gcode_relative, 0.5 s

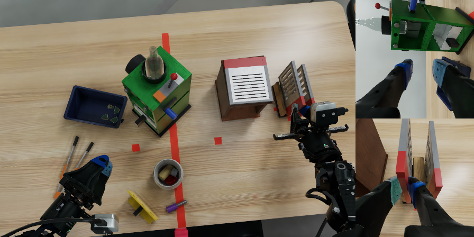R 347 -310 97, 90 4 -44, 4 -100 0, 6. L 244 133 189, 75 -63 -21, -26 0 -96, 25. Camera 149 0 813, 26 -3 -96, -10 -99 0

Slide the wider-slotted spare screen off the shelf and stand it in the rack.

T1 G91 G1 X-0.1 Y-0.4 Z-16.4 A0.0 B0.0 C0.0 S0.0
T2 G91 G1 X0.0 Y0.0 Z0.0 A0.0 B0.0 C0.0 S23.8
